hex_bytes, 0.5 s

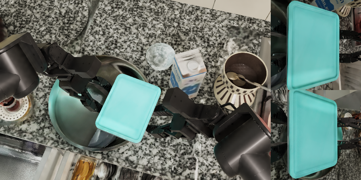R 47 931 315, -64 73 26, 38 0 92, 40. L -84 926 370, 58 79 -23, -37 0 -93, 39. Camera 1062, 0 91 40, 100 0 0

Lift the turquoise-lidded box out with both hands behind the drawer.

5558685698008008009E1AE2797A438018048059EA
